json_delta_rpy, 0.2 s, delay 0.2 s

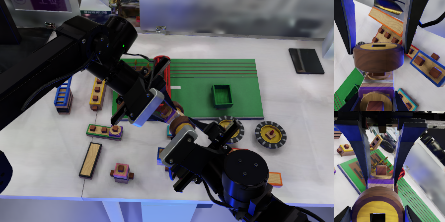R 304 -37 199, 80 55 -22, 55 -57 61, 51. L 349 1 196, -18 -77 -61, -55 59 -59, 31. Camera -1 -2 701, 57 1 -82, 8 -100 4

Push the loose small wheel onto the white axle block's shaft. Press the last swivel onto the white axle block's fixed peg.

{"right": {"position": {"x": 1.1, "y": 0.3, "z": 0.0}, "grip": 0.12}, "left": {"position": {"x": 0.5, "y": 0.1, "z": 0.0}, "rotation": {"roll": 0.1, "pitch": -0.1, "yaw": 0.0}, "grip": 0.00}}
